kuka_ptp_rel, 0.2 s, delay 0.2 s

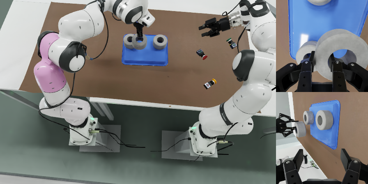R joints -6 12 -8 -109 55 92 -35, 562 -317 210, -5 85 -53, 3 -52 -85, 72. L joints -8 16 -33 -99 11 115 39, 541 70 156, 3 0 -100, -98 -19 -3, 31. Camera -214 19 1117, 35 2 -94, 9 -100 1

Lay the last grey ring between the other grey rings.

R: GRIP(71.6)
L: PTP_REL {A1 -0.16, A2 1.87, A3 0.14, A4 -1.30, A5 1.26, A6 2.60, A7 -0.32}
L: GRIP(0.0)
